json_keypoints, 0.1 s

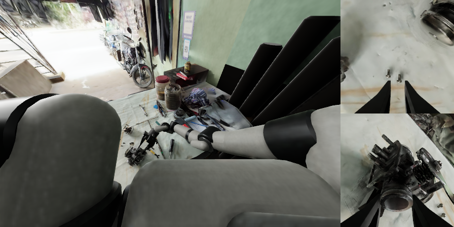R 314 226 56, -65 62 -45, 34 76 55, 35. L 356 379 72, 4 -47 -88, -100 -4 -2, 16. Base. Camera 63 58 617, 70 -1 -72, 0 -100 1
{"right": {"points": [391.4, 152.0, 110.8, 304.7, 204.8, 41.1, 323.4, 247.0, 71.7]}, "left": {"points": [351.2, 434.7, 178.2, 338.0, 378.0, 71.8, 373.7, 379.4, 72.6]}, "base": [0.0, 0.0, 0.000]}

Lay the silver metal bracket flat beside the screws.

{"right": {"points": [391.4, 152.2, 110.8, 306.1, 208.3, 43.5, 321.9, 243.7, 69.2]}, "left": {"points": [349.7, 437.6, 218.3, 337.8, 383.1, 110.5, 374.2, 385.2, 111.6]}}
